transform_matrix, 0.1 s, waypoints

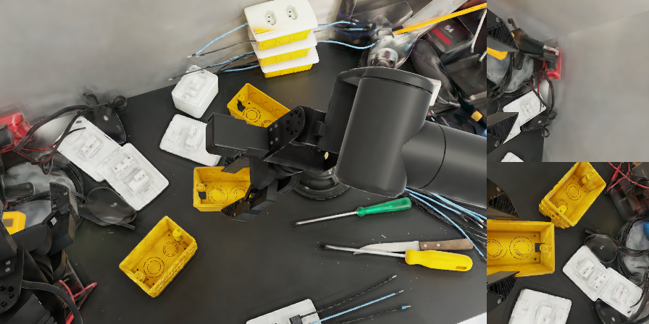R 440 20 119, 16 47 -87, 95 -31 1, 67. L 466 295 237, 81 9 -57, 11 -99 0, 77. Camera 164 91 865, 38 -13 -92, -33 -94 0
right matrix: 0.269 0.949 0.162 0.440 0.822 -0.315 0.474 0.020 0.501 0.006 -0.865 0.119; gripper: 0.067
left matrix: 0.569 0.111 0.815 0.466 0.063 -0.994 0.092 0.295 0.820 -0.002 -0.573 0.237; gripper: 0.077

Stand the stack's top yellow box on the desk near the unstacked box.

right matrix: 0.346 0.917 0.197 0.442 0.792 -0.398 0.464 0.006 0.504 -0.004 -0.864 0.103; gripper: 0.054
left matrix: 0.575 0.103 0.812 0.466 0.057 -0.995 0.086 0.295 0.816 -0.003 -0.578 0.237; gripper: 0.076
